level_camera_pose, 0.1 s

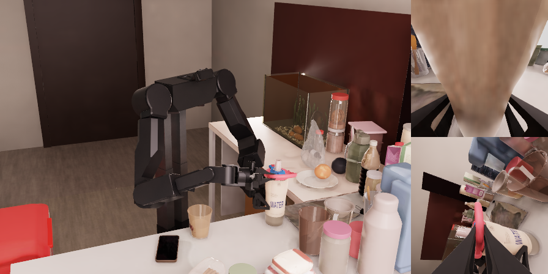R 241 665 1408, 98 12 19, -4 92 -38, 13. L 274 815 1470, 45 1 -89, -89 0 -45, 75. Base. Camera 896, 0 34 94, 100 0 0
R560666602598512519496592462013 L569704618545501411411500455075 B500500500

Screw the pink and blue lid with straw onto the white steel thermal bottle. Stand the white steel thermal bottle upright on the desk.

R559666604597511520497592462000 L569703618545501411411500455065
